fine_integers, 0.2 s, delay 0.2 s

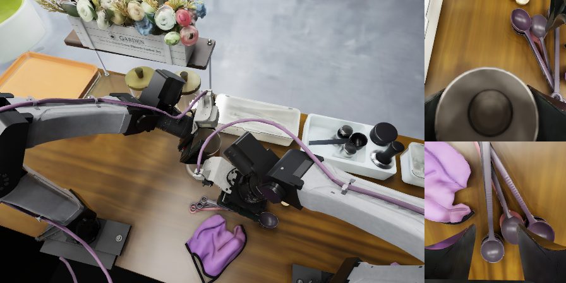R 137 -66 72, 6 37 -93, 99 -12 2, 48. L 253 40 109, 2 -88 -47, -100 -5 3, 82. Camera -74 -32 694, 51 11 -85, 22 -98 0
13744,-6557,7186,-21419,-19124,-4313,4837,25312,3961,10943,16058,-15037,9336,8243

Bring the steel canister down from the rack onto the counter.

13199,-6731,6603,-21238,-19260,-4023,4826,25032,3326,12001,15382,-15240,9537,6594
